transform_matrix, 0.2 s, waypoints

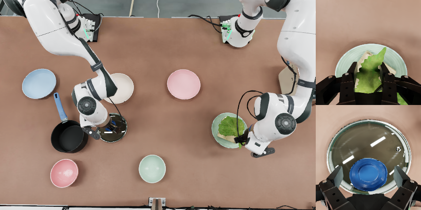R 608 -253 44, 0 1 -100, -53 -85 -1, 87. L 680 428 101, 0 0 -100, 25 -97 0, 42. Camera 834 9 1055, -33 0 -94, -1 100 0
right matrix: 0.846 -0.533 0.002 0.608 -0.533 -0.846 0.006 -0.253 -0.002 -0.006 -1.000 0.044; gripper: 0.087
left matrix: 0.968 0.249 -0.004 0.680 0.249 -0.968 -0.004 0.428 -0.005 0.003 -1.000 0.101; gripper: 0.042

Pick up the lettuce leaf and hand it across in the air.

right matrix: 0.846 -0.533 0.003 0.608 -0.533 -0.846 0.006 -0.252 -0.001 -0.007 -1.000 0.056
left matrix: 0.955 0.298 -0.014 0.676 0.297 -0.954 -0.025 0.412 -0.021 0.020 -1.000 0.102; gripper: 0.041
